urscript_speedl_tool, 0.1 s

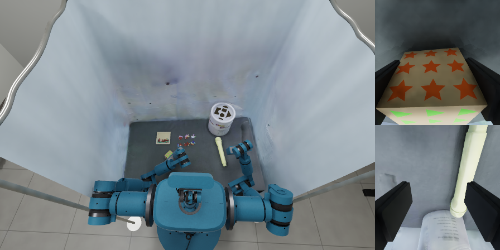R 328 1258 528, -4 96 26, -99 0 -15, 54. L -115 1348 516, -24 94 23, -66 1 -75, 56. Camera 1382, 0 86 51, 100 0 0

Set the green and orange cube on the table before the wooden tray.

speedl(in_tool([0.000, 0.000, 0.000, 0.00, 0.00, 0.00]), a=5) # right
rq_move(63) # right
speedl(in_tool([-0.006, 0.003, -0.017, 0.00, 0.00, 0.00]), a=5) # left
rq_move(0) # left
